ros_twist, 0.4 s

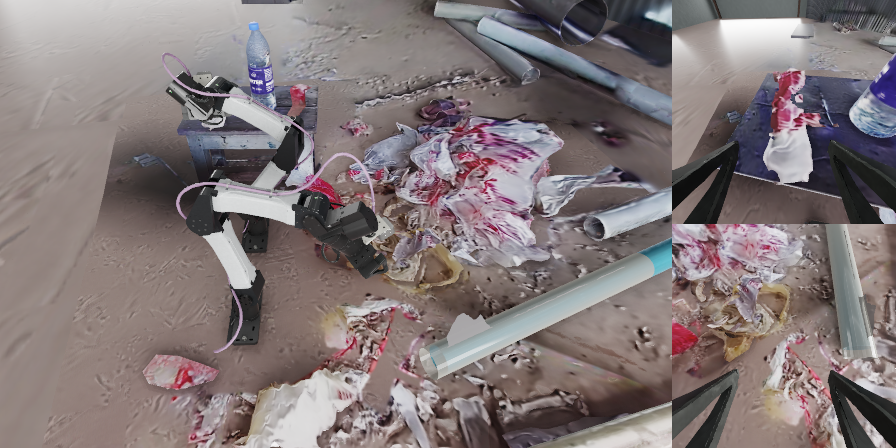R 339 -174 243, 59 28 -75, 42 -91 -1, 89. L -125 350 395, -13 90 -41, 99 14 0, 89. Camera 214 -970 1075, 3 74 -67, 100 -5 -1

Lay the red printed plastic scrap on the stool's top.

right_twist: {linear: {x: 0.000, y: 0.000, z: 0.000}, angular: {x: 0.00, y: 0.00, z: 0.00}}
right_gripper: {position: 0.090}
left_twist: {linear: {x: 0.000, y: 0.001, z: 0.001}, angular: {x: 0.00, y: 0.00, z: 0.01}}
left_gripper: {position: 0.090}
